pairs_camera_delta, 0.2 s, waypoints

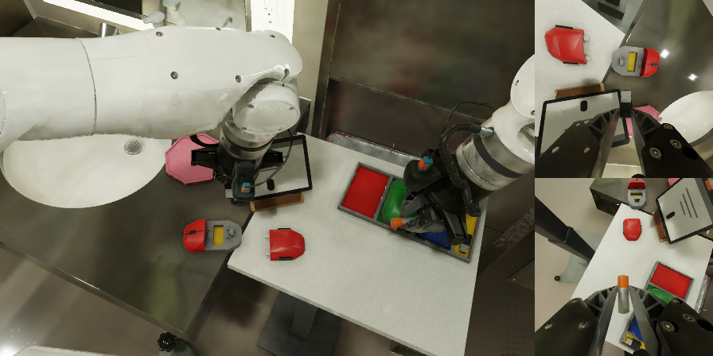R 216 66 617, -34 53 77, -3 -83 56, 14. L -68 1 714, -22 38 90, -97 -1 -24, 17. Camera 705, 0 -57 -83

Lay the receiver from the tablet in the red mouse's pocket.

R: position x=+0 y=+0 z=+0 rotation rx=+0.2 ry=+0.0 rz=+0.0 grip=-14 | L: position x=-7 y=+23 z=+8 rotation rx=-5.8 ry=-0.2 rz=+0.7 grip=-17
